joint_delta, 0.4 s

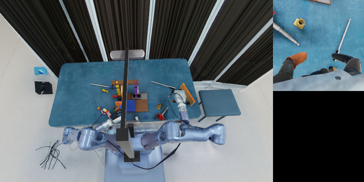R joints -6 -64 29 -120 -77 62 -34, 349 -342 202, 37 28 -88, 92 1 39, 50, tips 1 96 120, -9 137 137, -13 79 74, -29 85 66, -47 88 59. L joints -15 -102 -9 -70 146 74 109, 294 91 172, 100 0 1, 0 -100 1, 15, tips -3 104 108, 14 121 132, 23 76 91, 36 82 76, 55 87 71. Camera -157 -29 1265, 47 -2 -88, -5 -100 -1

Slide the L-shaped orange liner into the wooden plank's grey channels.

R500500500500500500500506t500500500i500499500r500500500 L490511488462491464512485t500500500i500500500
